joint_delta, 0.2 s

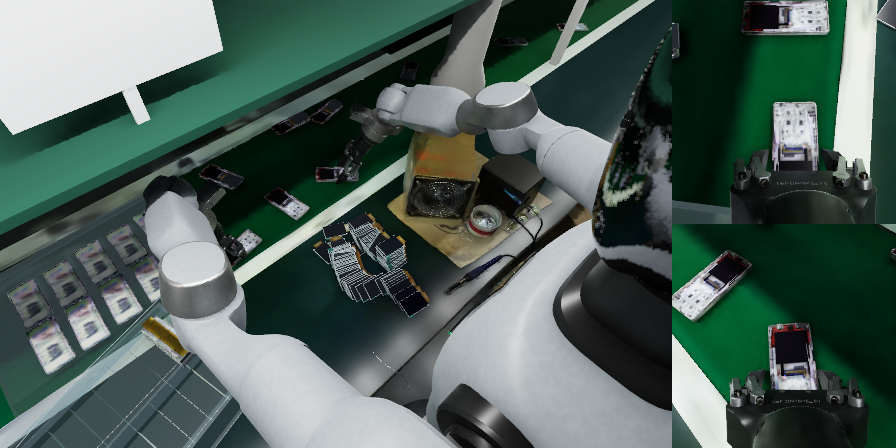R joints 3 63 -73 22 57 -14 -49, 706 -323 6, 34 36 -87, 72 -70 -1, 67. L joints -4 -84 75 -17 -38 13 62, 673 64 10, 6 -34 -94, -99 -17 0, 67. Camera 41 274 901, 46 -41 -79, -66 -75 0

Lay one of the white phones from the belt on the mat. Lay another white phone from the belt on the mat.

R501501500497501499500484 L501499501502501501503483
